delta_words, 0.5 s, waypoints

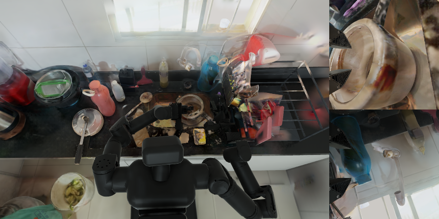R 293 917 553, -18 10 98, 31 -94 16, 56. L 174 1167 623, 48 72 50, -88 41 25, 41. Camera 1185, 0 89 46, 100 0 0

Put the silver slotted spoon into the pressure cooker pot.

R right 0 tipaway 0 open 1 L left 29 up 51 near 18 tipnear 6 ccw 8 tipright 8 open 1
